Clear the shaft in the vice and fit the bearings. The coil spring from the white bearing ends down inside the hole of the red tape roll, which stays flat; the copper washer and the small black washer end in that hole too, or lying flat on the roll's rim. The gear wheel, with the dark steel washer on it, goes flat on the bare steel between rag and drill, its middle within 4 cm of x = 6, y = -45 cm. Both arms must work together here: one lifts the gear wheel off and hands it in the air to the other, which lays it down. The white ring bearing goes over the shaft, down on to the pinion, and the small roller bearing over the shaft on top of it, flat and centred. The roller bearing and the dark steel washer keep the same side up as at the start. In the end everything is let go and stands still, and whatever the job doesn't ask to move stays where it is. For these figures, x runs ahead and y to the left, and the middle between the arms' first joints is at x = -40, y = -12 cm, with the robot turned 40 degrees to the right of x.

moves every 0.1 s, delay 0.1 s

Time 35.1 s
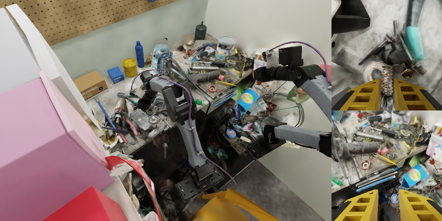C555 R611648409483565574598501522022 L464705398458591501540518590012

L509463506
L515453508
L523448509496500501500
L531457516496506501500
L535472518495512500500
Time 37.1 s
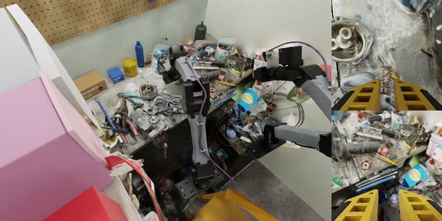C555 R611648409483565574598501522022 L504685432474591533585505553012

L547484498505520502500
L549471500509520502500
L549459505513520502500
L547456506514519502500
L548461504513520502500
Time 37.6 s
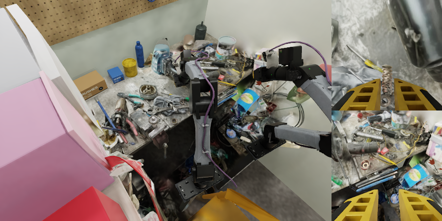C555 R611648409483565574598501522022 L522689430485592536595503533012

L548467501512520502500
L548470500511520502500
L549470500511520501500
L550467501512520501500
L549466500512519501500
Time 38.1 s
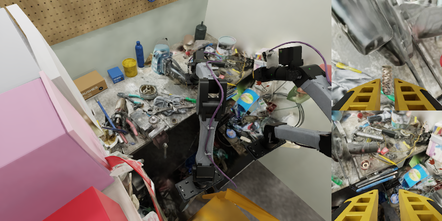C555 R611648409483565574598501522022 L539688430495590543599500511012

L549467500512520501500
L550469500512520500500
L546471499511519500500
L545478502511517500500
L544484504511516500500
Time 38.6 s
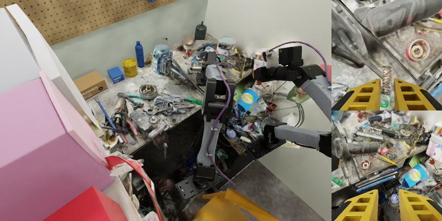C555 R611648409483565574598501522022 L556688430506588547600498491012

L535486505510512500500
L528494506508509500500
L522502508506505501500
L518509508505503501500
L518513507503502502500
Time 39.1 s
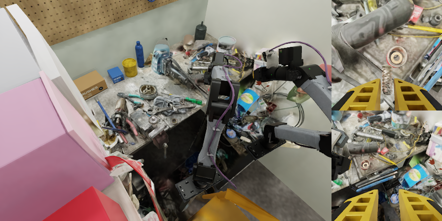C555 R611648409483565574598501522022 L568687432514584552598497478012

L515510506503502502500
L512505506504501502500
L510500507505501501500
L509499508505500501500
L510501507504500501500
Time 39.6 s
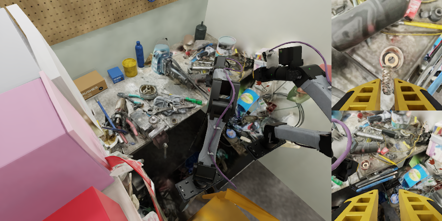C555 R611648409483565574598501522022 L571693433515585551597497476012

L510502506504500501500
L511501506504500501500
L509496507505500501500
L508494506505500501500
L506492505504500502500
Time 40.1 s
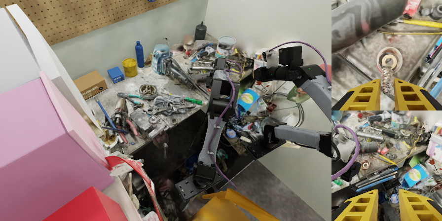C555 R611648409483565574598501522022 L573696434515585550597497475012

L506492505504500502500
L506492504504500502500
L506491505504500502500
L505491505504499501500
L502491505504499501500
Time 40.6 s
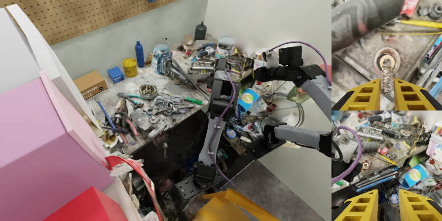C555 R611648409483565574598501522022 L574697434515585551597498475012

L499492505503499501500
L498494503
L498495502
L499497501
L499497500
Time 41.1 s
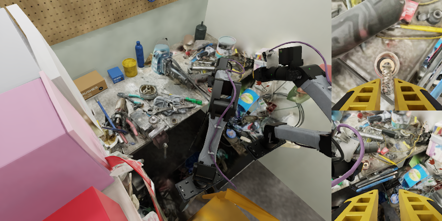C555 R611648409483565574598501522022 L575695435514584553597500475012

L499497500
L499498500
L499498500
L499498500
L499498500
L500498500
L500498500
L500498500
L499498500
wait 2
L501498499
L502506504500500500490
L503514510
L503522514
L503535515
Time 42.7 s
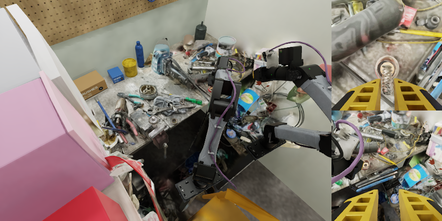C555 R611648409483565574598501522022 L575693437514582555597500475012

L501542508497500501490
L500541503496500501490
L500532499
L500527498
L500525497
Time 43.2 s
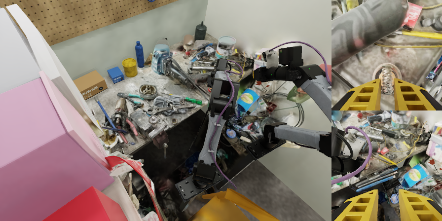C555 R611648409483565574598501522022 L576700440514582555597500475012

L499527495497500500490
L498529493496500501514
L498530492495500501507
L498530491494500501505
L497530491494500501500
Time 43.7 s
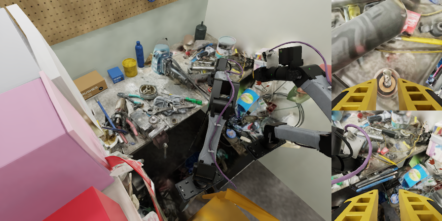C555 R611648409483565574598501522022 L576699442515580558597500475020

L498528491495500501500
L499521493496500501500
L500509497
L500491500
L500481500
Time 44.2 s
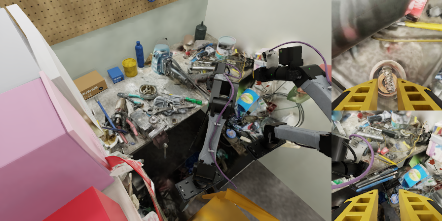C555 R611648409483565574598501522022 L576706440514583554597500475019

L500468498499500500521
L499455496499500500521
L498451492500500500511
L498447490
L499449492503500499500
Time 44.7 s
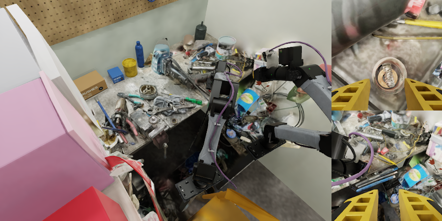C555 R611648409483565574598501522022 L575704438513585551597500475039

L499451496504500498500
L499459497504500499500
L500466497503500499500
L500467497503500499500
L500466498504500499500
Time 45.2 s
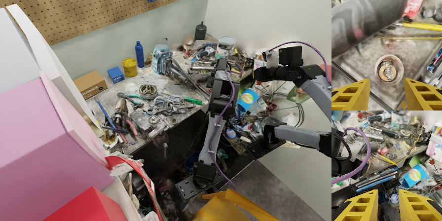C555 R611648409483565574598501522022 L575700437513585551597500475039

L500468500504500499500
L501473501504500499500
L500485501
L501496501
L500501502
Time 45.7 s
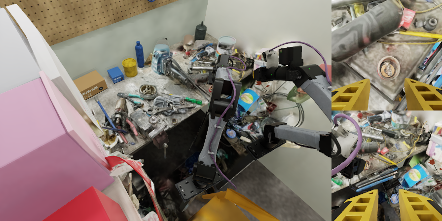C555 R611648409483565574598501522022 L575691436514583554597500475039

L500501502
L500501503
L501501502
L501502502
L500503501
